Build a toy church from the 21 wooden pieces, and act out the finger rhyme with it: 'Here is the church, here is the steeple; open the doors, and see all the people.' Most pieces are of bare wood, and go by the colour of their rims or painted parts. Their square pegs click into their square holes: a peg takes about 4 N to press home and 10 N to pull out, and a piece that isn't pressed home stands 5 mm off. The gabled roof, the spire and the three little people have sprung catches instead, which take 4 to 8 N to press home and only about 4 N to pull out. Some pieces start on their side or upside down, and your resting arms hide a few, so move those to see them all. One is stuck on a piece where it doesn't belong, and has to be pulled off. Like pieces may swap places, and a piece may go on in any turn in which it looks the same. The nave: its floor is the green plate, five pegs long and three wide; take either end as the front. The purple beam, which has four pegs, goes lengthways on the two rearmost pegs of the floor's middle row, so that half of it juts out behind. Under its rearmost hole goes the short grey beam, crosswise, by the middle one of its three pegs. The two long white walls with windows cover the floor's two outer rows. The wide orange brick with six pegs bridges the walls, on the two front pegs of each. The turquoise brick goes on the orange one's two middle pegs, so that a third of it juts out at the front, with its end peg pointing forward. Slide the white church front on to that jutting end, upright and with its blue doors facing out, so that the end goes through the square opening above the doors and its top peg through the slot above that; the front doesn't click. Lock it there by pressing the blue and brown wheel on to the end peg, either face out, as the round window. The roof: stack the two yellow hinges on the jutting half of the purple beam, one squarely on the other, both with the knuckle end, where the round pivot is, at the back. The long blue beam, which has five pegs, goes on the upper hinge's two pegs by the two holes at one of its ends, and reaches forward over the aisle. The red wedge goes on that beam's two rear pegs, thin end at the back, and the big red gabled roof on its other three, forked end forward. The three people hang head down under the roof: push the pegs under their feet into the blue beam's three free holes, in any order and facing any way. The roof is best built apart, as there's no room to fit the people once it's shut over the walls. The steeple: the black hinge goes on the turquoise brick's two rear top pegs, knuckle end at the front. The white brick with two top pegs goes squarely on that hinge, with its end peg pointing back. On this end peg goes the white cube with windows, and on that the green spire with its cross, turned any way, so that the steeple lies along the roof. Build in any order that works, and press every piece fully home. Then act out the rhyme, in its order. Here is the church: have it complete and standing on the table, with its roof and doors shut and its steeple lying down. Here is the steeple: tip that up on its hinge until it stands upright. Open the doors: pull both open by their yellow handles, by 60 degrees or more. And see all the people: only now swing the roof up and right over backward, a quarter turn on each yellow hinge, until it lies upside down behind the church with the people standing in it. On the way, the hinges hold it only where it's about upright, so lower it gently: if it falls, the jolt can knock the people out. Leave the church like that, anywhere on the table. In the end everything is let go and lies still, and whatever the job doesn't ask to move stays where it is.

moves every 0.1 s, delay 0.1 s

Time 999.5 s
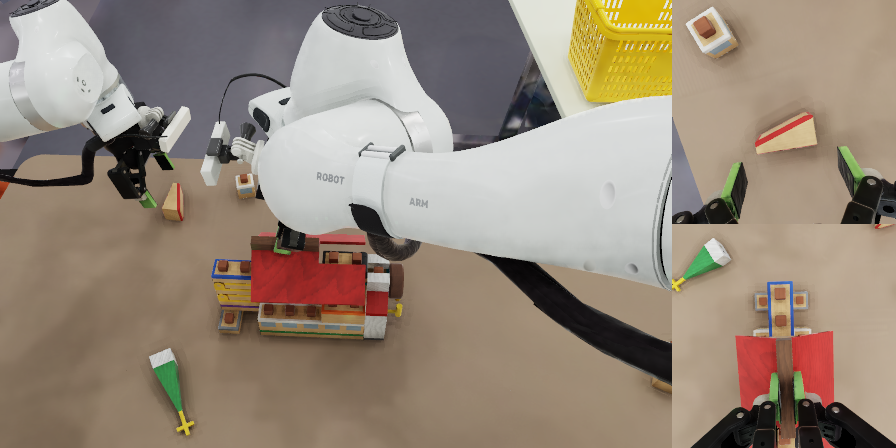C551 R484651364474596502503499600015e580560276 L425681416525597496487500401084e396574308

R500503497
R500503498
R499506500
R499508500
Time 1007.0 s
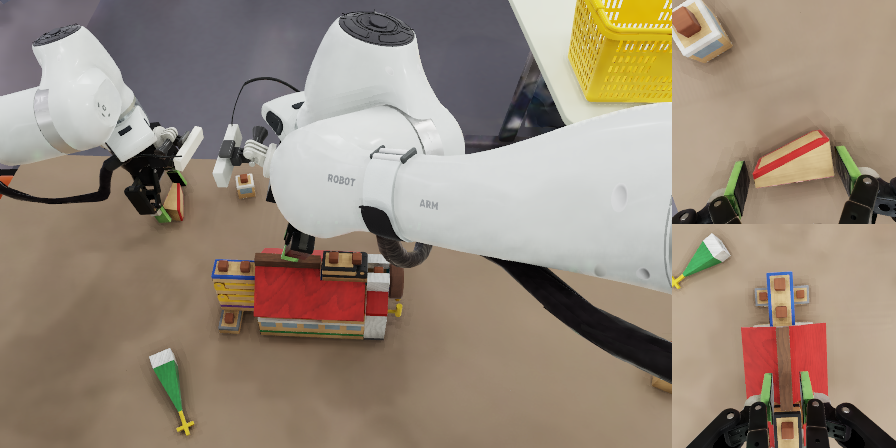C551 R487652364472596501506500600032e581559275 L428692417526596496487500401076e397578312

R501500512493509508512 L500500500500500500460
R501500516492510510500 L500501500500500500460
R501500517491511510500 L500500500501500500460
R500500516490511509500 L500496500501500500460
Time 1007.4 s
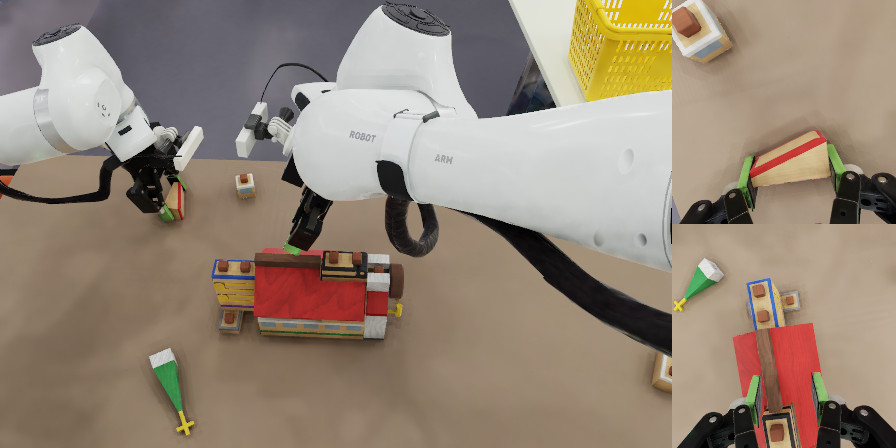C551 R488652369461592496519512598049e582560279 L428692417526596496487500401064e397578311

R500500517489511509500 L500491499
R500499517489511509500 L503477497500499499490
R501499516489510509500 L506466496500497499490
R500500510493506505500 L505474497
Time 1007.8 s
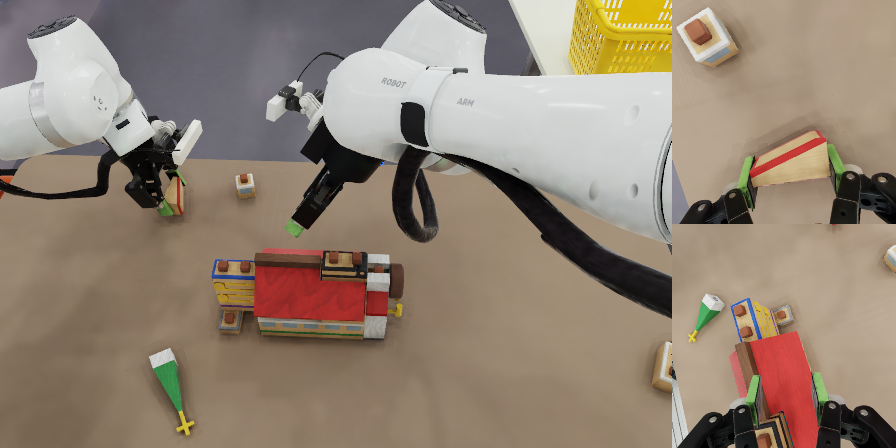C551 R489652376448585490532530590049e583563284 L429686417527596498488501401064e397576310

R500499508494504504500 L508478495500497499490
R498498507493506504500 L511478495501495498490
R501499511492507506500 L515465494502494498490
R502501513492506506500 L515463492502493498490
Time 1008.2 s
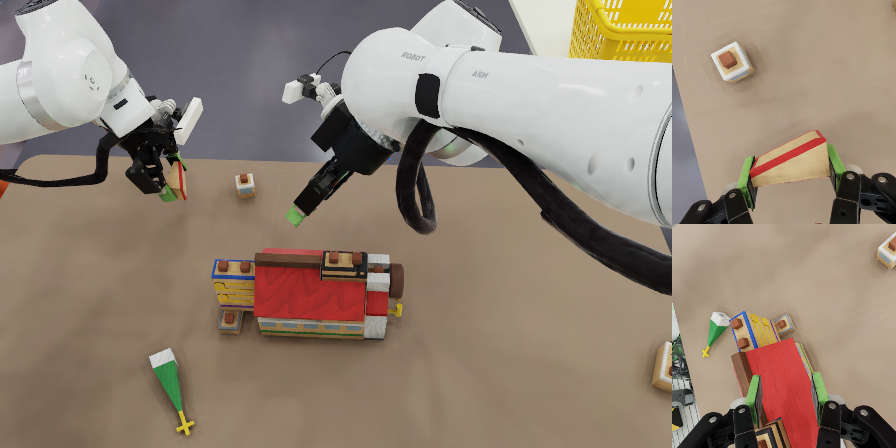C551 R489652380441580487537541583049e584565288 L433675416529596500494502400064e397572305

R500500511491506506500 L517469492501493498490
R500499511491506505500 L517472494501494497490
R501499514490507506500 L521474493502492496490
R501498516488508507500 L524478490502490495490
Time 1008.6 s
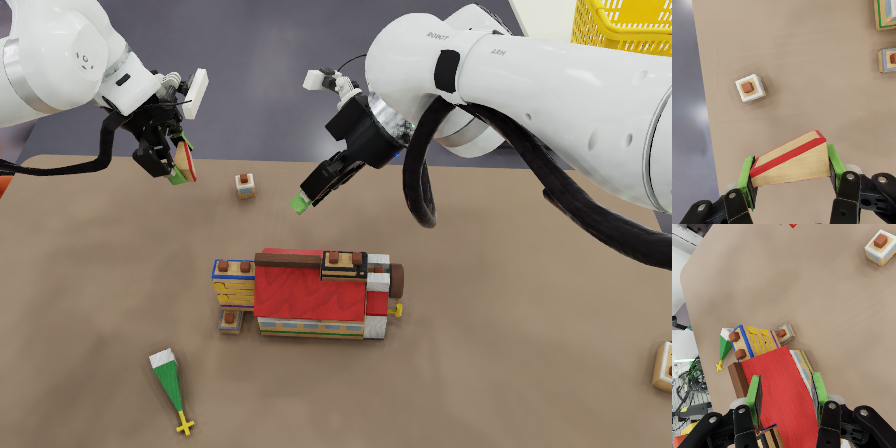C551 R490652385433573483540554574049e585568294 L440662413533594505504504400064e398566297

R501499517486508508500 L527489489502489495490
R502500517486507507500 L528496489502489495490
R501499516486507507500 L527501491502489495490
R500498516486507506500 L527500490502489494490
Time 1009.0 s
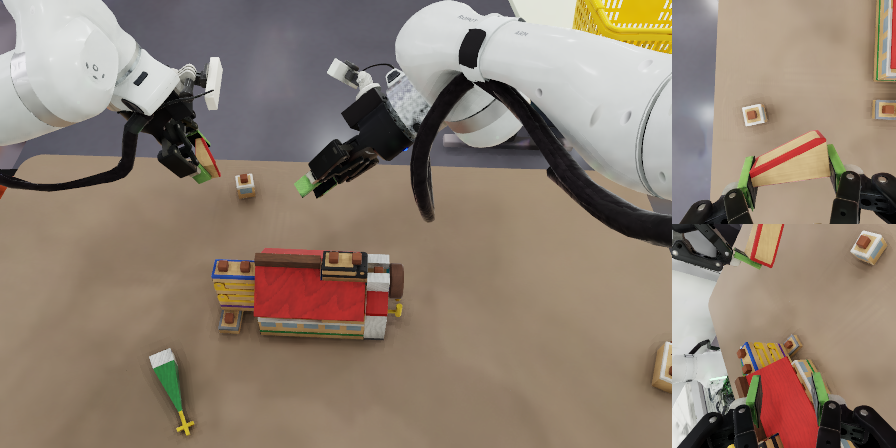C551 R491652392424561479541571557049e587574301 L451657409538591512519505402064e400562290

R501498516486506506500 L527499490502489494490
R501499517486505506500 L527499490502489494490
R501499516486505506500 L527501490501489493490
R500500515486505506500 L527501490501490493490
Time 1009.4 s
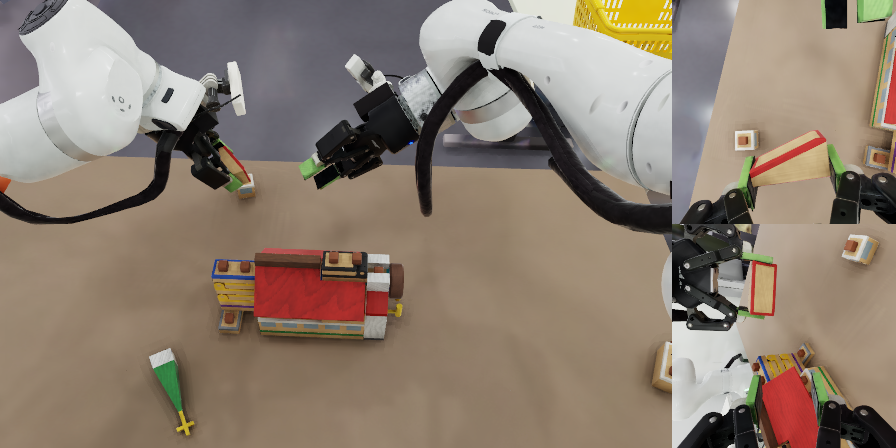C551 R492652398416549475538585537049e589581309 L462657405544588520535504406064e402560286

R497499511489504505500 L524504491501491494490
R495500507492502504500 L522504492501492495490
R495500504494501502500 L517503494501494495490
R495500502496501501500 L511502496501495496490
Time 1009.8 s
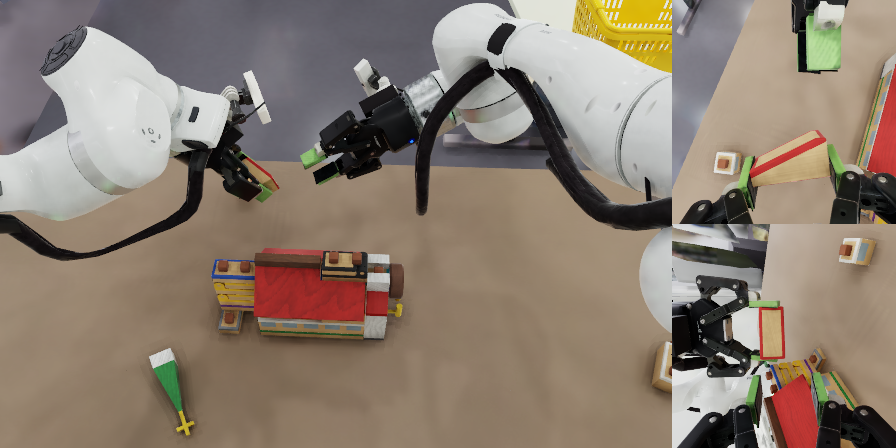C551 R491653402412540473534591523049e590588314 L472659402548584526545502411064e404560284

R496500502 L509502496501496497490
R496501500 L509502496500496498490
R496501501499501500500 L508502497500497498490
R497501501 L506501498500497498490
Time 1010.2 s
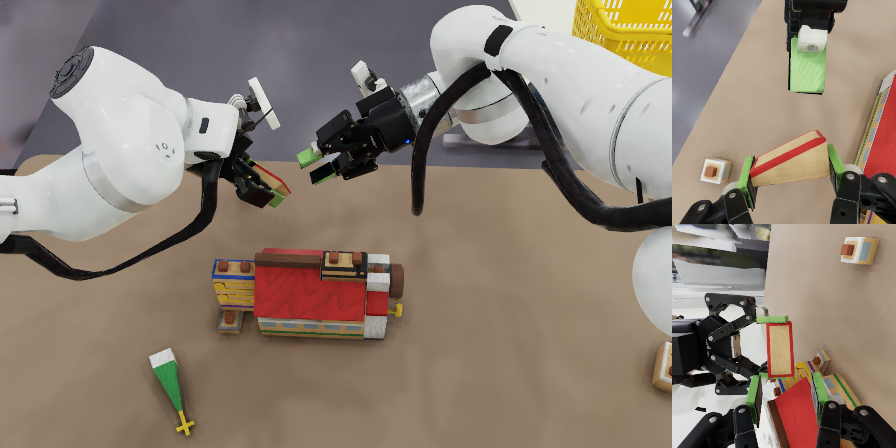C551 R490653403412538472533592520049e589589315 L476660400550581529551499414064e405560283

R497500501499500501500 L504501498
R496500500 L505502498501498499490
R496501500 L506501499501498498490
R497501500 L505501498
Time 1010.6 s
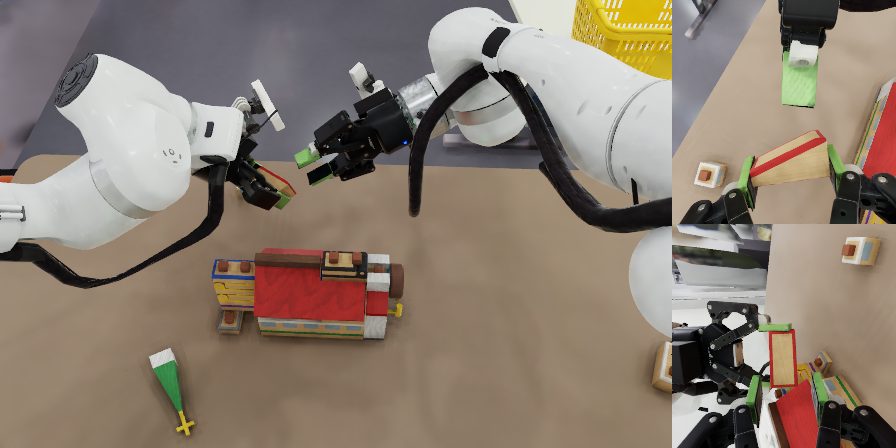C551 R489653403411537472532593519049e589590315 L478660400551580531553498416064e405560283

R498500500 L502501499
hold
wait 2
R493502498501502500500
R486504496
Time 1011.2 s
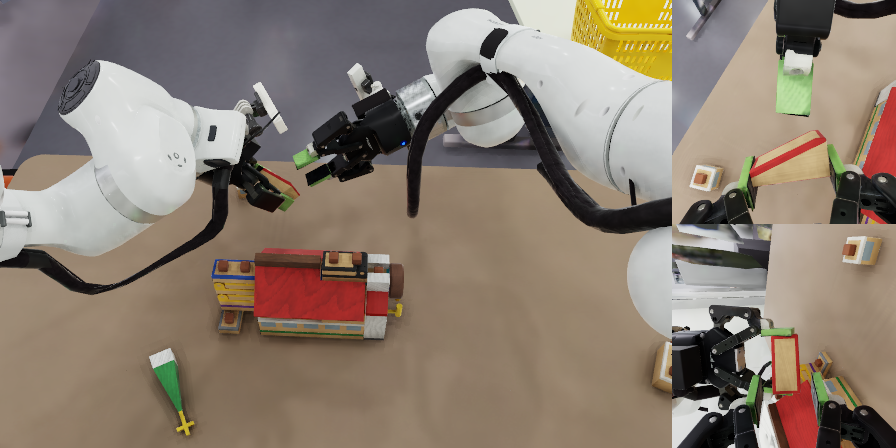C551 R488654403411537472532593519049e588590315 L479661399552580531554498416064e406560283

R483506494
R486505495
R491505498
R492504498
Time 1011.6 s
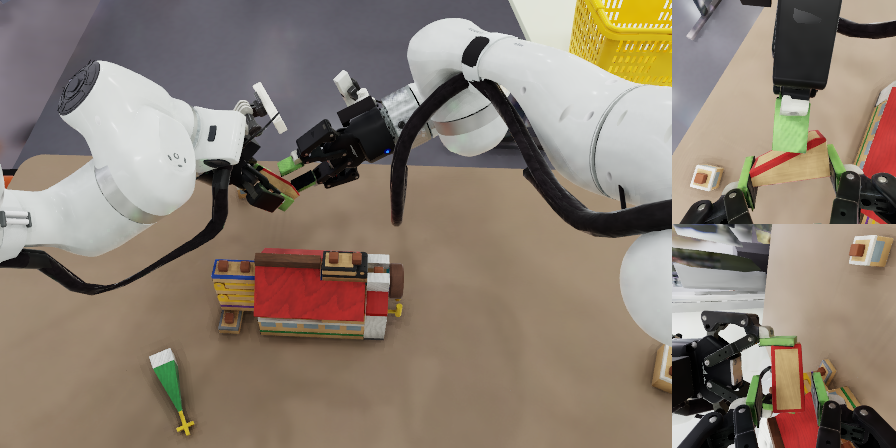C551 R482656401411537473533592519049e586590315 L479661399552580532554498416064e406560283

R493502498
R494501499
R494502499
R493503499
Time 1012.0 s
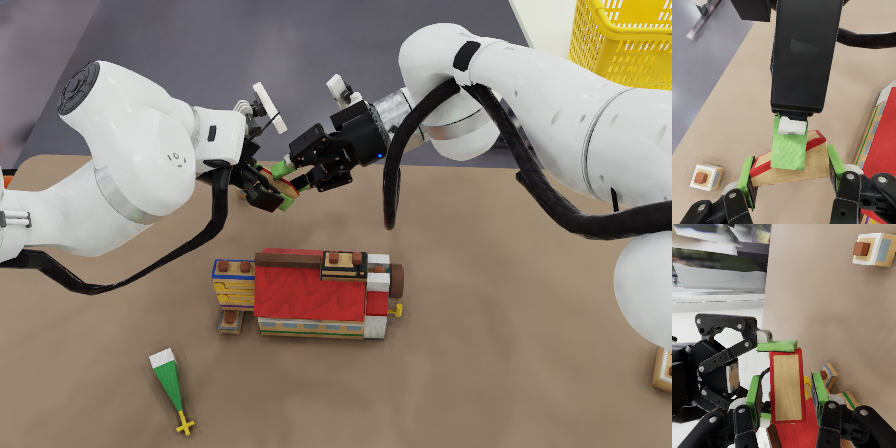C551 R479657400411537473533592519049e585591315 L479661399552580532554498416064e406560283

R492503499
R496501500
hold
hold
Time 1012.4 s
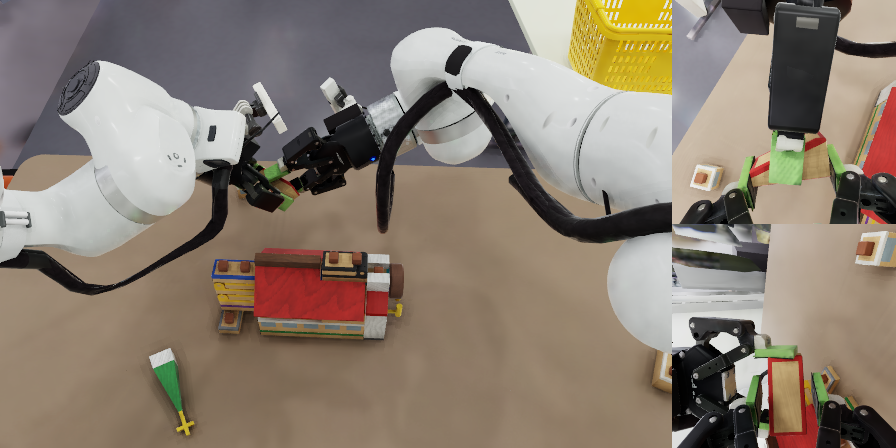C551 R477658399411537473533592519049e584592315 L479661399552580532554498416064e406560283

hold
hold
R500499500501500500460
R500499500501500500460
R500500500500500500460
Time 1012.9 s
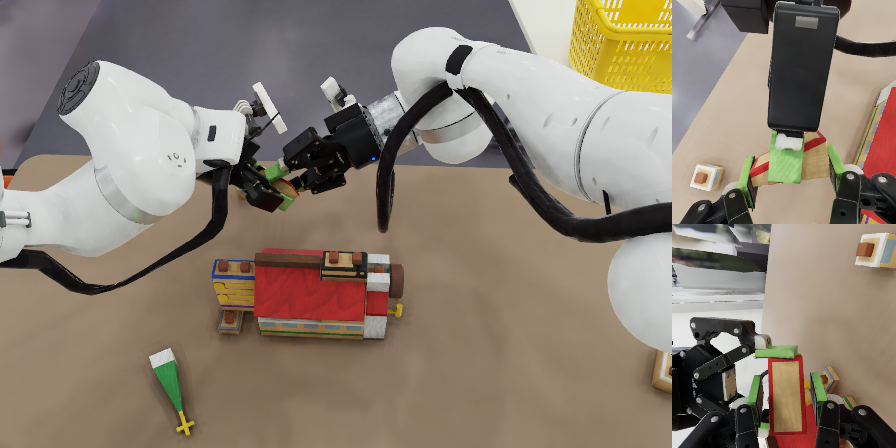C551 R477658399411537473533592520042e584591315 L479661399552580532554498416064e406560283

R501500499500500500462
R500500499500500500468
R500499499500500500468
R500499499500500500468
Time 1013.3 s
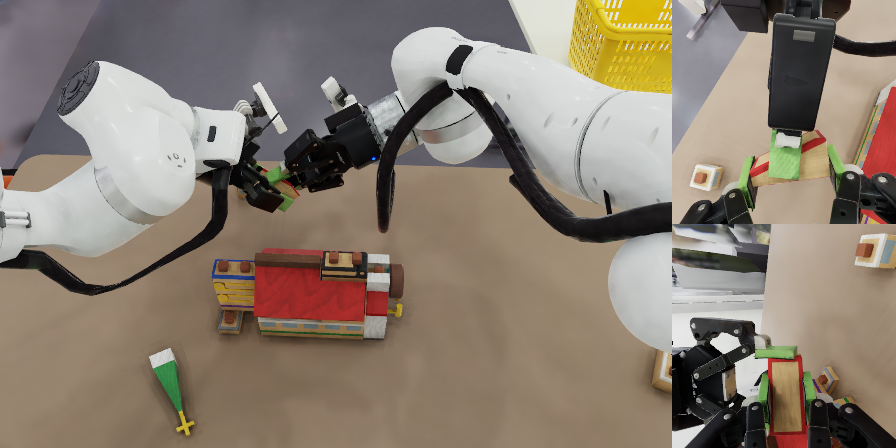C551 R477658399411537474533592520032e584591315 L479661399552580532554498416064e406560283

L500500500500500500514
L499500500500500500512
L499500500500500500512
L500500500500500500505
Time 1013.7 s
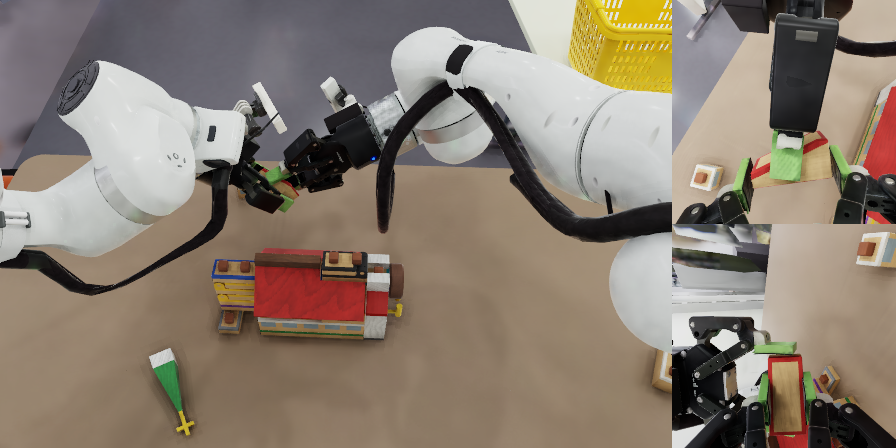C551 R477658399411537473533592520032e584591315 L479661399552580532554498416070e406560283

R501501502 L498496497
L495492496
L488482494499499500500
L483474493498499501500
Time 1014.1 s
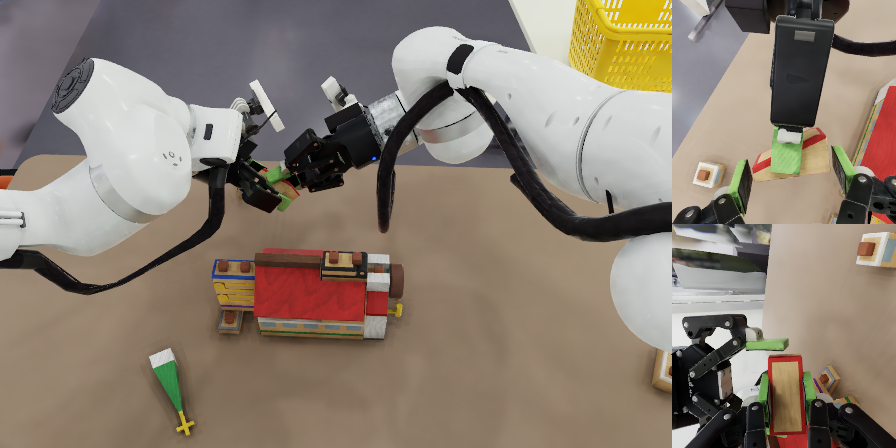C551 R477658399411537474533592520032e584591315 L478658399552579532554498416076e405559281

R501503501 L480470498495497503500
R502504502 L479471503492496505500
R502505502 L483478507493496505500
R503503501502500499490 L482480512491494507500
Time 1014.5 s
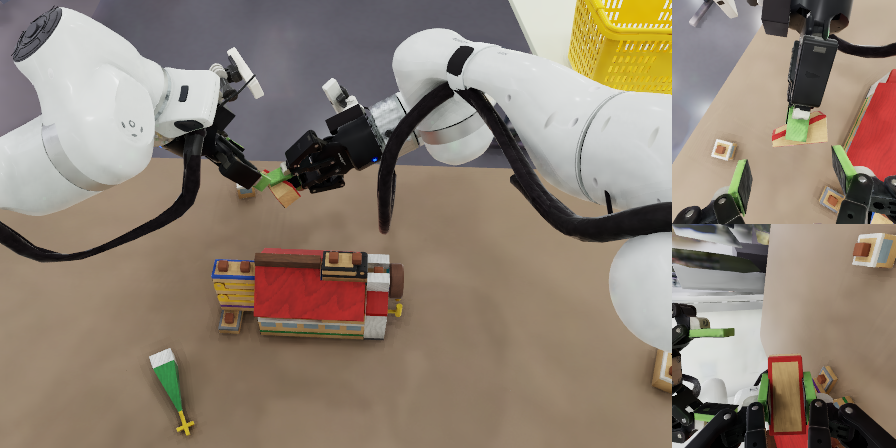C551 R478658400411537474533592520032e584591315 L471648398548583530558496418076e402556275

R505503500504499498490 L480482514489492508500
R504502499503499498490 L484486514492494507500
R500493493507497497490 L484494515492494507500
R497485489512496495490 L483502514490492508500
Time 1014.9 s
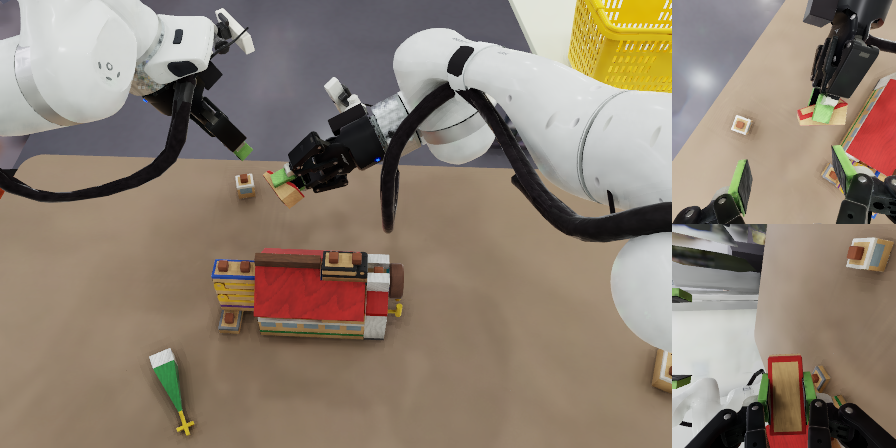C551 R479659400412540474534591525032e584590314 L463640404537590522566492425076e401558279

R494475484515495492490 L475499521489490511500
R494474482516495492490 L475497522490490511500
R494482483515493492490 L478503518490490511500
R495487483515493492490 L480505518491491510500
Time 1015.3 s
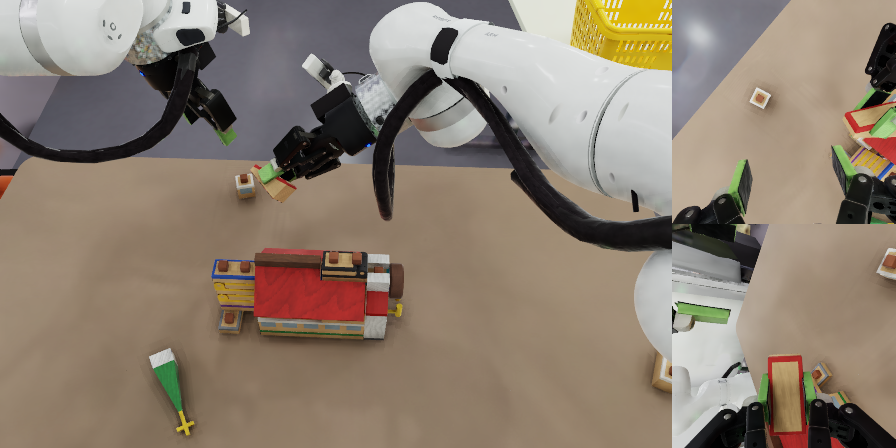C551 R476649394419554478540579546032e582580306 L454641411521597513577492436076e403562289

R494493484515492492490 L480511518492492509500
R495497483515493492490 L482516516493492509500
R495502483514492492490 L485518513494493509500
R495503484514492492490 L486517513495493508500
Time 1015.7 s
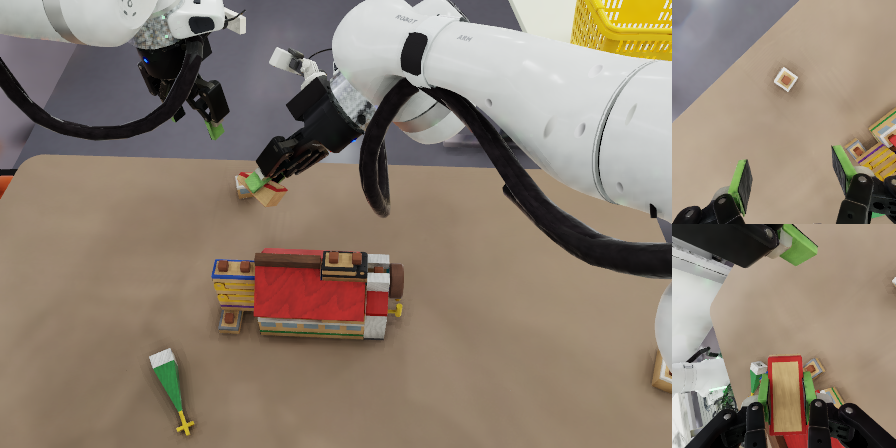C551 R473646387428567482541562566032e579574299 L447646418507600504584496446076e405569300

R494502484513491491490 L489511509497495505500
R495502484513491491490 L492506506498497504500
R495501484513490491490 L496501502
R495502484513490491490
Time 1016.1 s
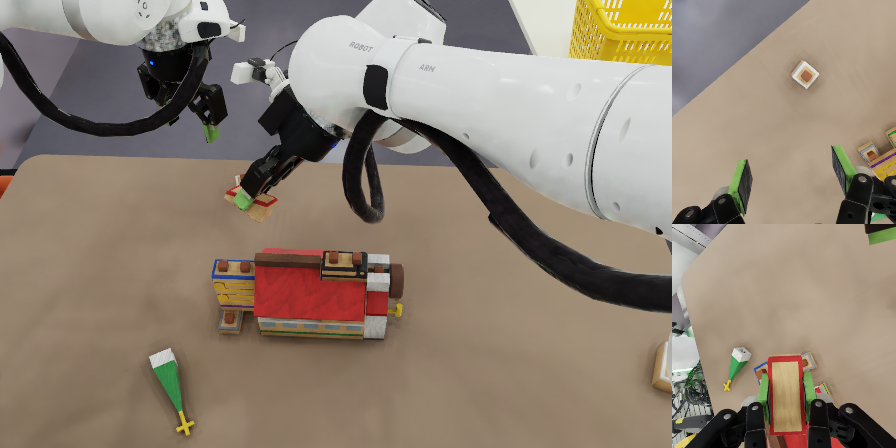C551 R470647380439578486537543582032e576570293 L443651421501600500587499451076e407574306

R495502484512489490490
R495502485512489490490 L498500500
R495503485511489490490
R495504485511489490490
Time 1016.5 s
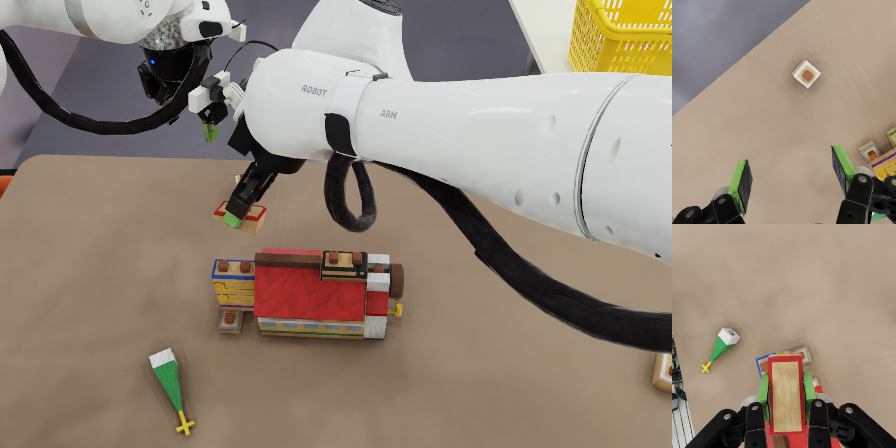C551 R467647375451587491528526592032e574568289 L443650421500600500588500452076e407575306

R495507484510489490490
R496507484510489490490
R497509486508489491490
R497509489507491492490
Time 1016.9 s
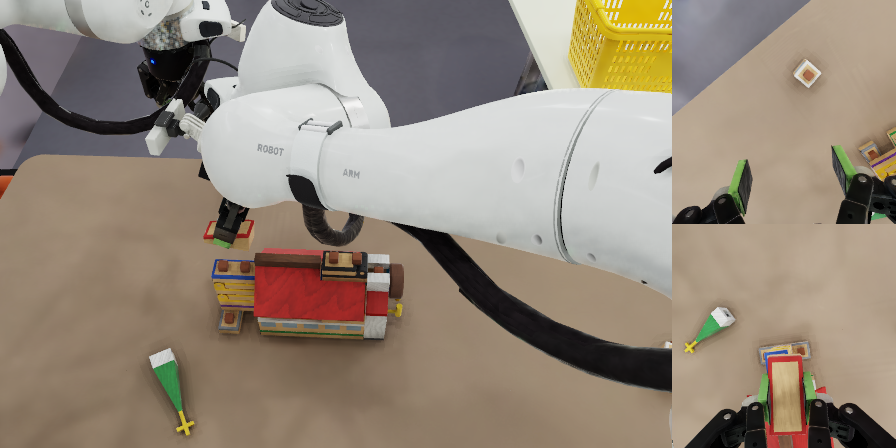C551 R464650367466594498512507599032e570568286 L443650421500600500588500452076e407575306

R499508495504495495490
R500508498502498497490
R500508499501499498490
R500509500
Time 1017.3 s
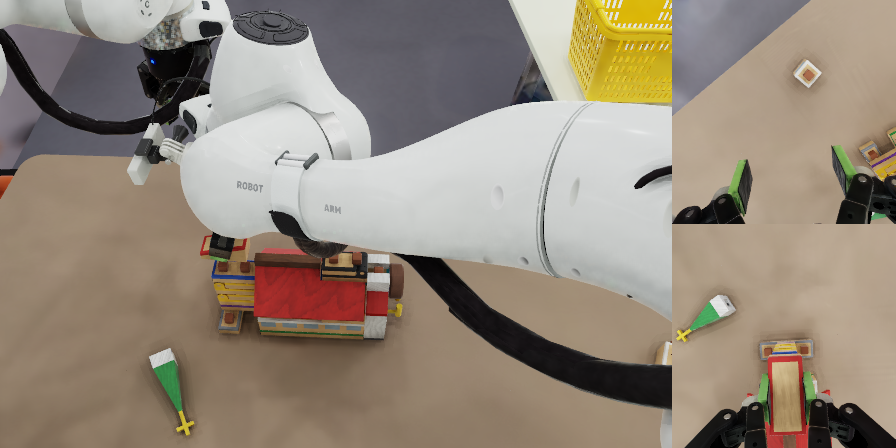C551 R463653364473596500505501600032e568568285 L443650421500600500588500452076e407575306

R499508499501499499490
R500506500
R501506500
R501507500
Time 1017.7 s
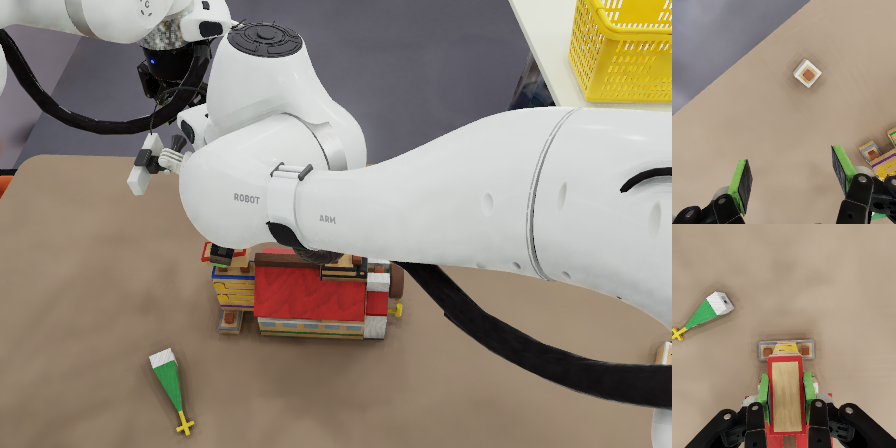C551 R463656364474596501504501600032e568569286 L443650421500600500588500452076e407575306

R501506500
R500502500
hold
hold
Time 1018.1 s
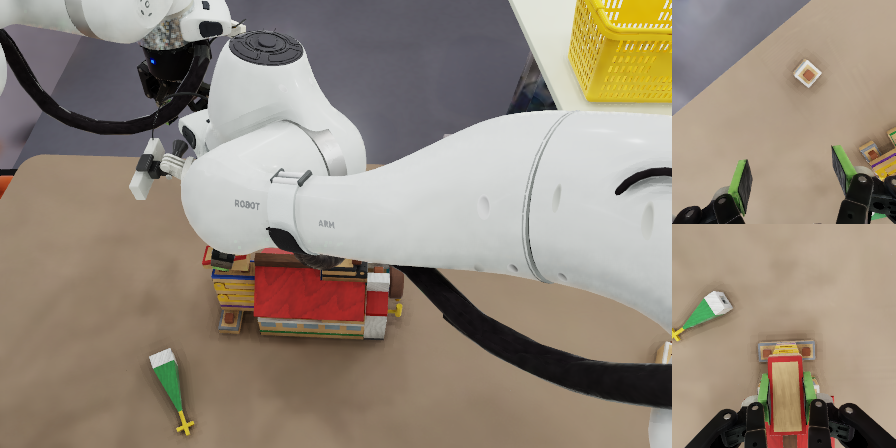C551 R463658364474596501504500600032e568569286 L443650421500600500588500452076e407575306

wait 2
R504501500
R507502501500500498490
R506504500
R502503500
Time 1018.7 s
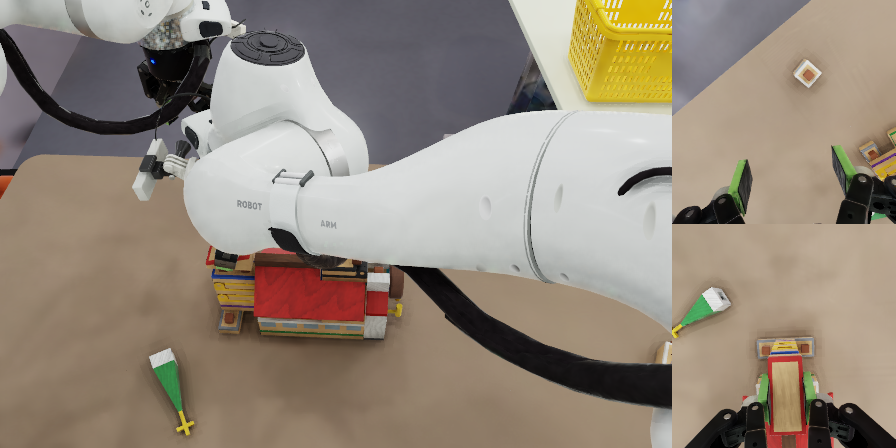C551 R464658364475597501504500600032e568569286 L443650421500600500588500452076e407575306

R499502500
hold
R500502500
R500502500
R500504500
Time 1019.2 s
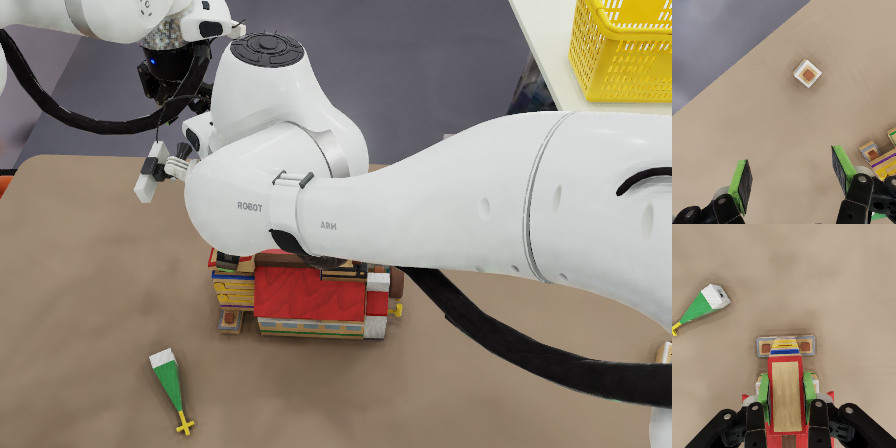C551 R464659364475597501504500600032e568569286 L443650421500600500588500452076e407575306

R500504501
R500506501
R500506501
R501505500
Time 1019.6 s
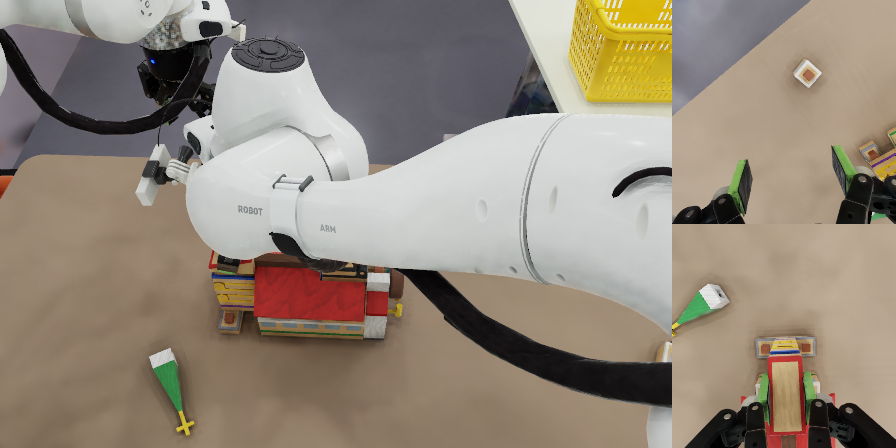C551 R464661364475597501504500600032e568569286 L443650421500600500588500452076e407575306

R501502500
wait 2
R501504500
R500508500
R500510500
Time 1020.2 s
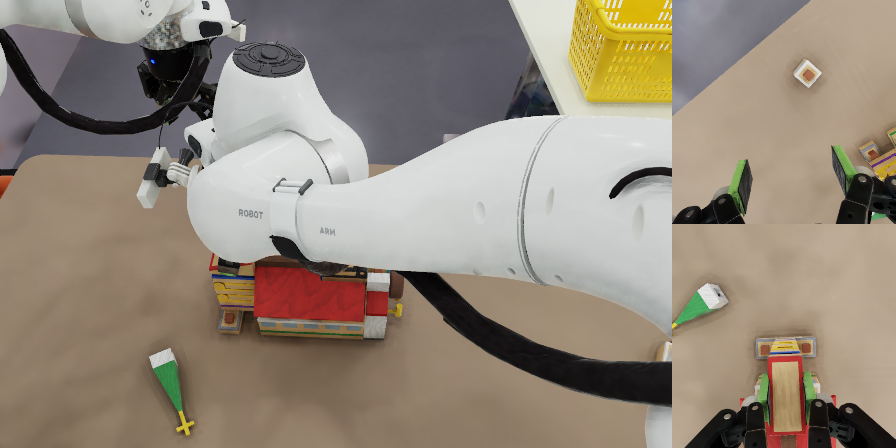C551 R464661364475597501504500600032e567569286 L443650421500600500588500452076e407575306

R500512500
R500511500
R500509500
R500510500
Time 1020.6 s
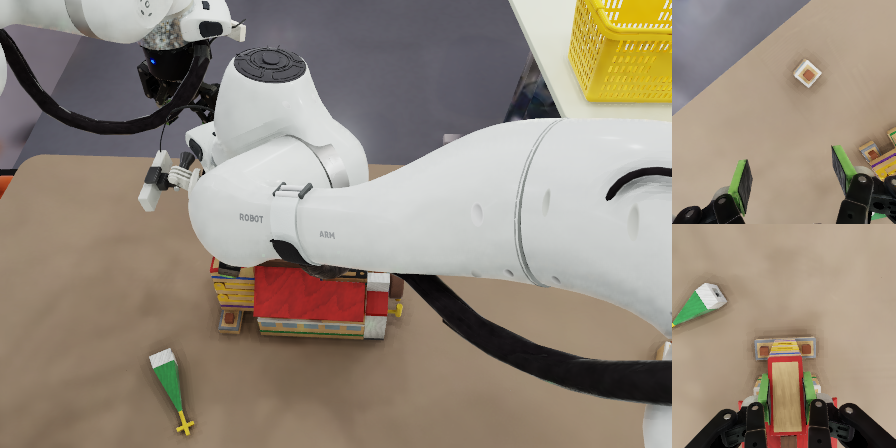C551 R464663364475597501504500600032e567569286 L443650421500600500588500452076e407575306

R500510500
R500504500
R500499500
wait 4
R500499500500500500520
R500499500500500500520
R500499500500500500520
R500499500500500500514
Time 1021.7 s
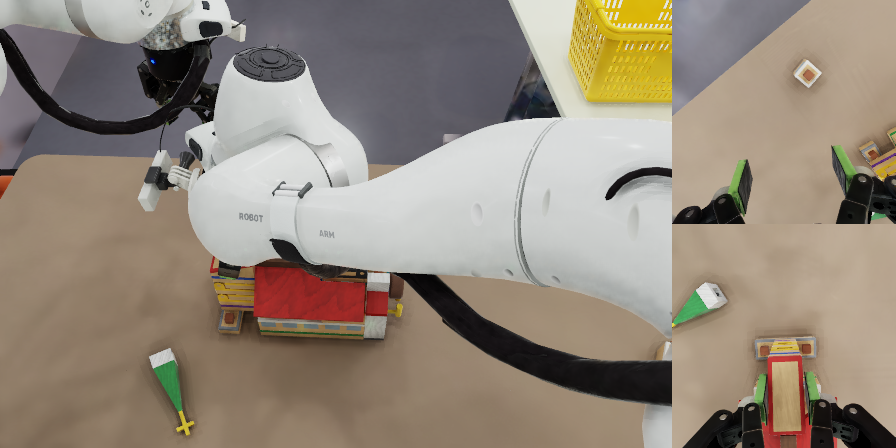C551 R464662364475597501504500600041e567569286 L443650421500600500588500452076e407575306

R501496500500500500505
R502492500
R507481499
R510474499499501500500
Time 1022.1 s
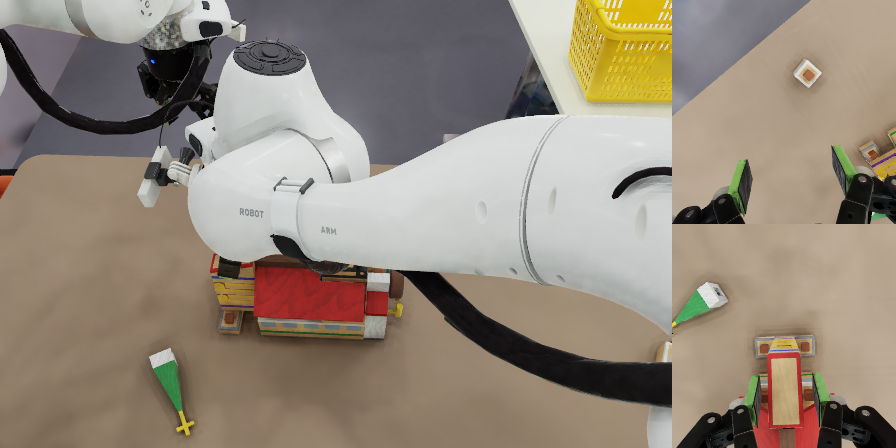C551 R465660364476597501504500600051e568568285 L443650421500600500588500452076e407575306

R517475498499504500500
R521483497498506500500
R526494495498508499500
R528497494497509499500
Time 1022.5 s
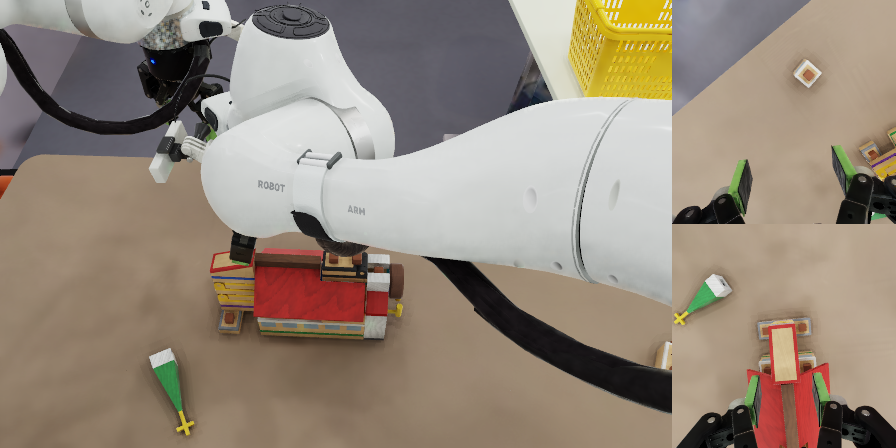C551 R471651364476597501509501600051e572565281 L443650421500600500588500452076e407575306

R529498495498510499500
R529497495498510499500
R529498495498510499500
R528498495497510500500
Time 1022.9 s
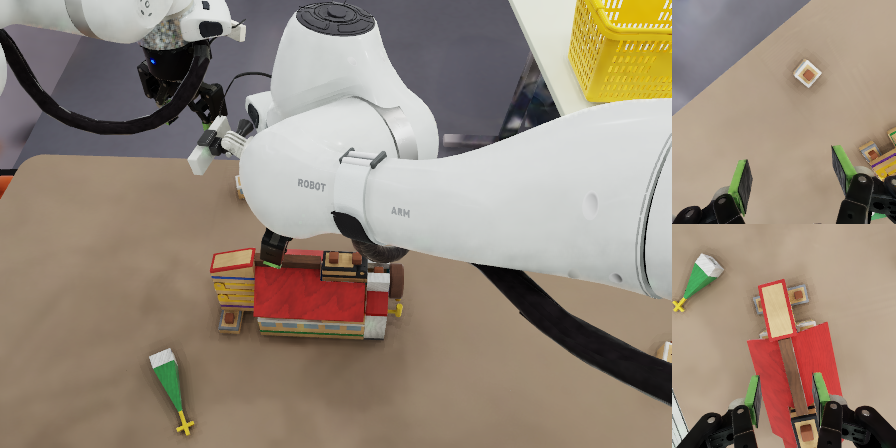C551 R484650362479598501525504597051e578560275 L443650421500600500588500452076e407575306

R529498495497510500500
R530498495498509499500
R529498494498509499500
R528498494498510499500
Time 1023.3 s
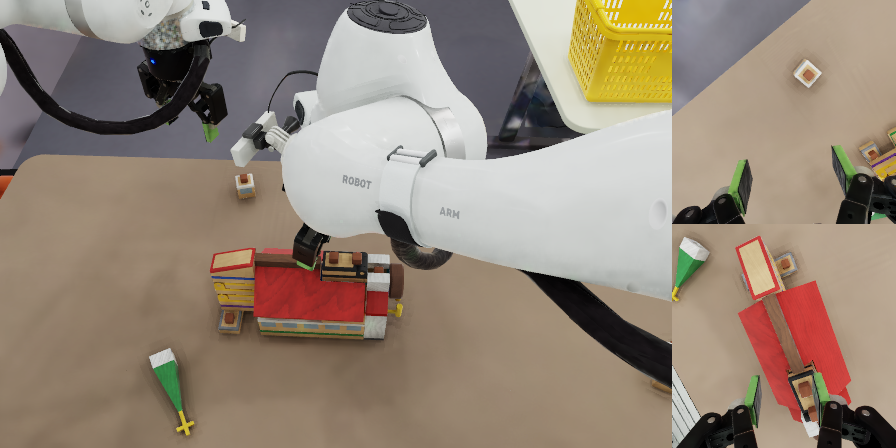C551 R496649360480598501539507592051e583556268 L443650421500600500588500452076e407575306

R529498495498510499500
R529498495498510499500
R528500494498510499500
R529500495498510499500
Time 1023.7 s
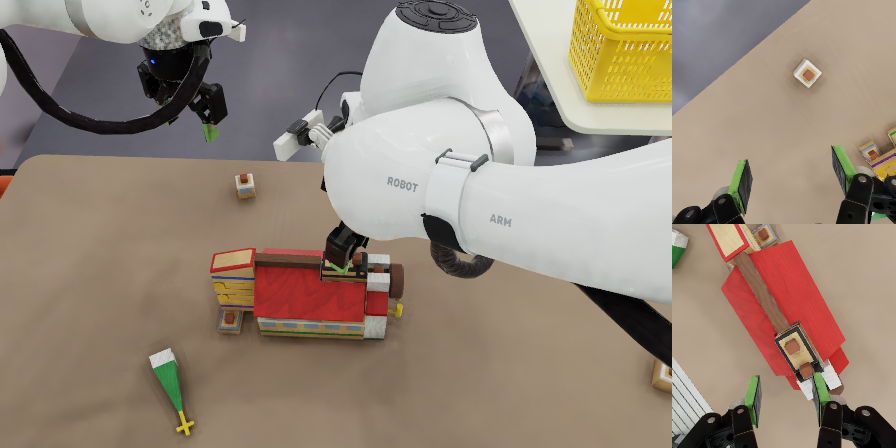C551 R508648358482598501553509584051e587554262 L443650421500600500588500452076e407575306

R529501495498510499500
R529500495498510499500
R529501494498510499500
R528501494499510499500
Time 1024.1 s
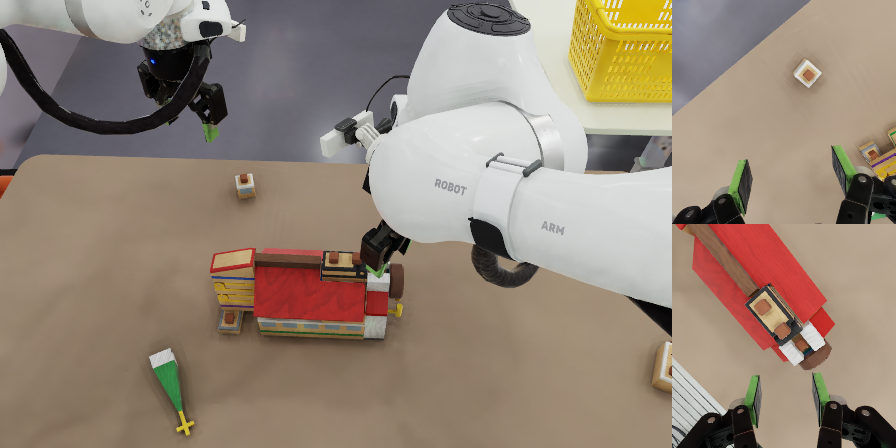C551 R519648356484599500564510576051e591553257 L443650421500600500588500452076e407575306

R529501495499510499500
R529501496499510499500
R529501496498510499500
R529500495499510499500
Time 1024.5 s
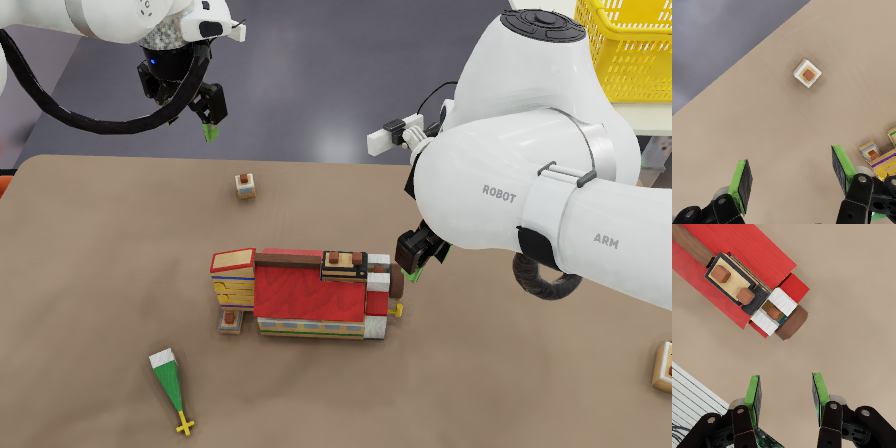C551 R532648354485599500576511564051e594552250 L443650421500600500588500452076e407575306

R529500495499509498500
R530500495499509498500
R529501496499510498500
R530501496499510499500
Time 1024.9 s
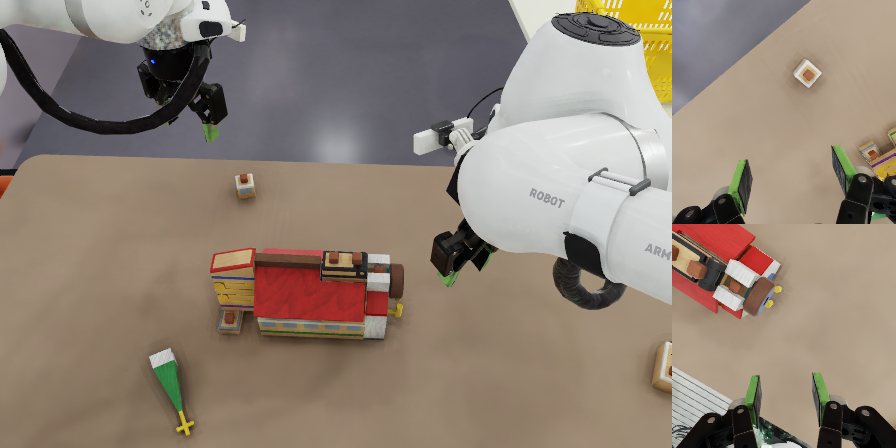C551 R544648352488599500585511552051e597552244 L443650421500600500588500452076e407575306

R529501494499510499500
R529501495499510499500
R530501496499510498500
R530501496499510498500
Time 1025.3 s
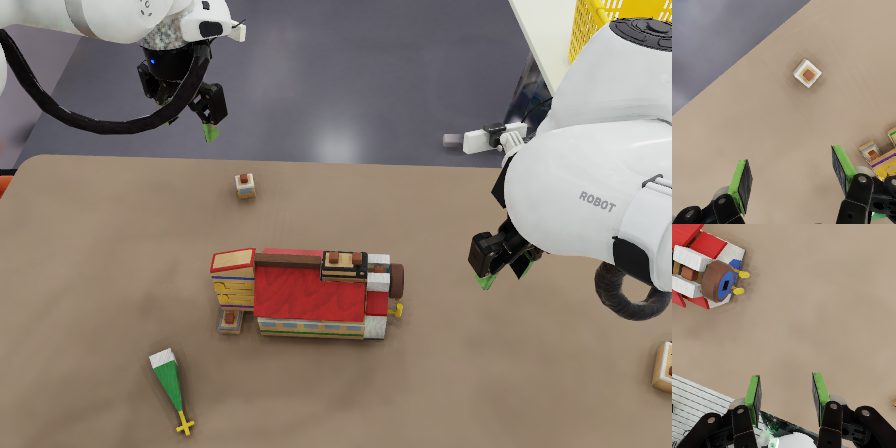C551 R555648350488599500591511540051e599552239 L443650421500600500588500452076e407575306

R530500496499510498500
R529500495499510498500
R529501495499510498500
R529501495500510499500
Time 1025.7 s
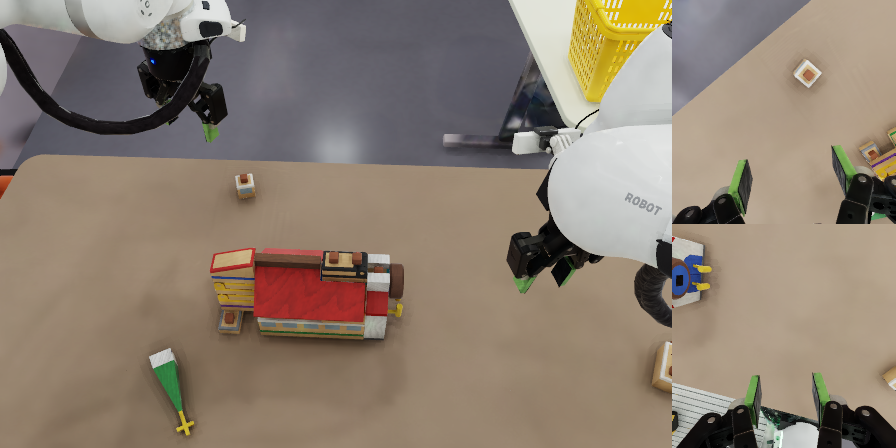C551 R568648348491600499597509524051e599553234 L443650421500600500588500452076e407575306

R530501496500510499500
R530500495500510498500
R528503496499510498500
R528505496499509498500
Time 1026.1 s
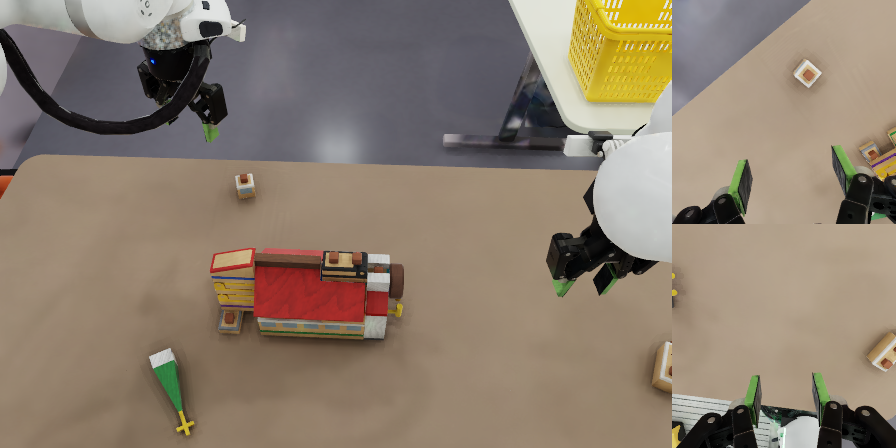C551 R580648346493600500599507509051e599553230 L443650421500600500588500452076e407575306

R530512496499510498500
R531517495500511498500
R531520496501510498500e503501497
R521514497501507499500e504500499
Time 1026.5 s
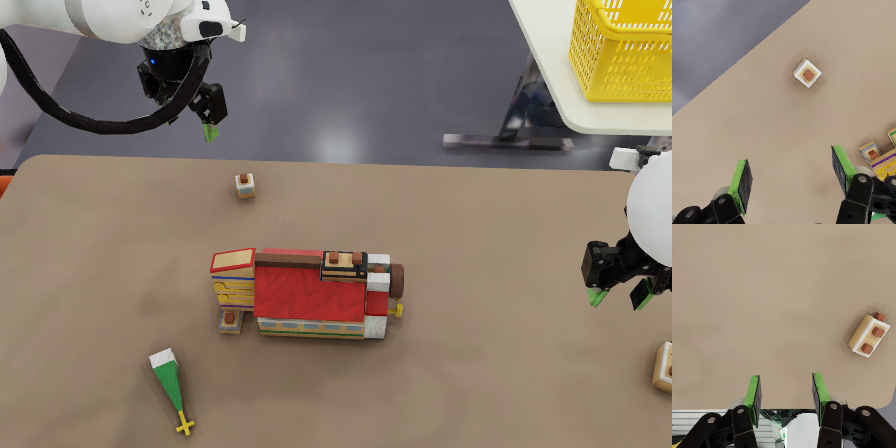C551 R593653344495600499600505493051e599554229 L443650421500600500588500452076e407575306

R521513498500507499500
R523515497500509499500
R532521496500510498500
R523516498500507499500
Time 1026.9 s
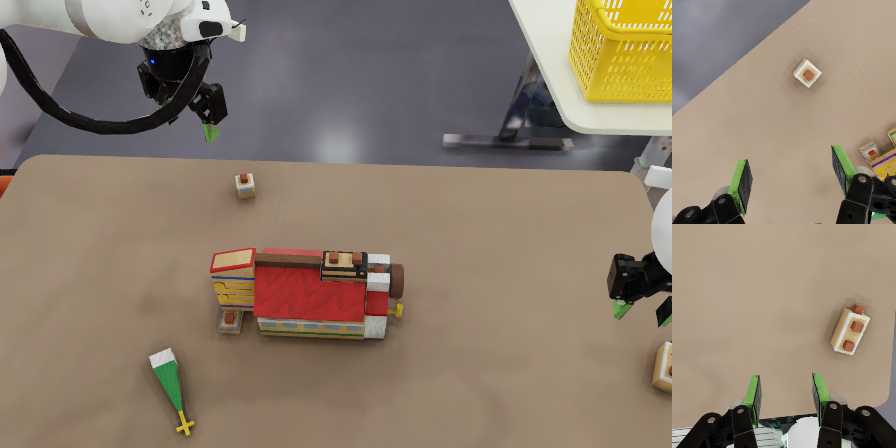C551 R601657343496600499598504483051e599554229 L443650421500600500588500452076e407575306

R521514499500507498500
R525516498500509498500
R531521496500510498500
R522516498501507499500
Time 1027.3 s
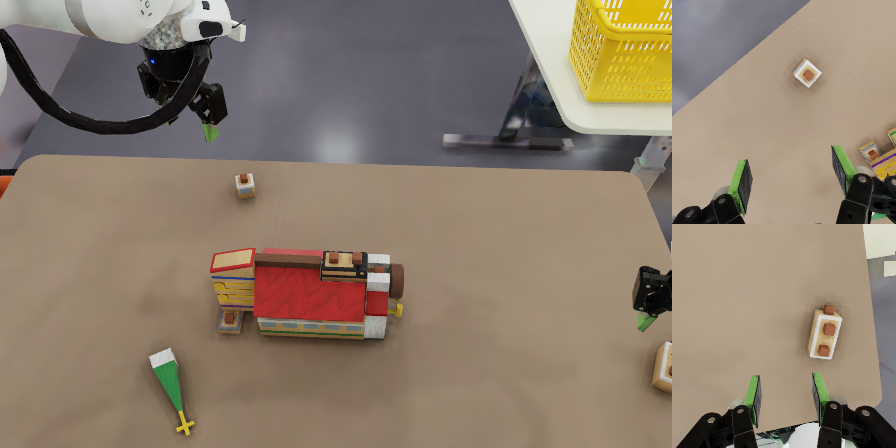C551 R611664341498600499596501470051e599553231 L443650421500600500588500452076e407575306

R516512500501506499500
R515510499500506499500
R517512498500505499500
R509507500
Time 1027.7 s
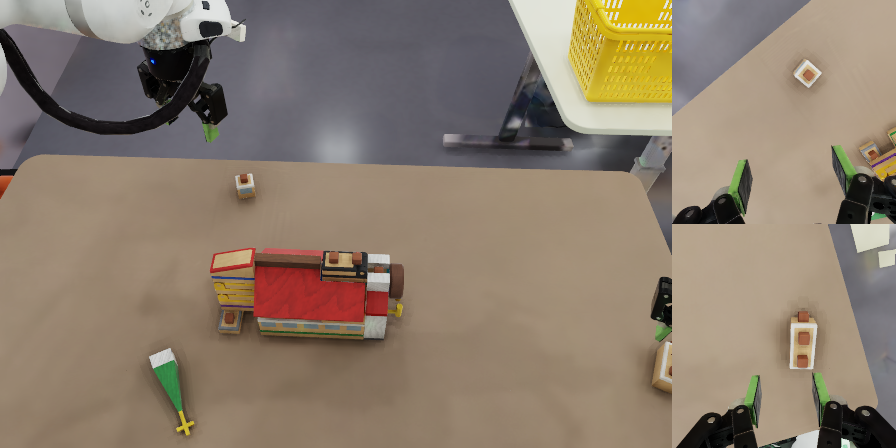C551 R619670340499600499592501460051e599553234 L443650421500600500588500452076e407575306

R505506500500501499500
R505507499500502499500
R506509500
R506509500
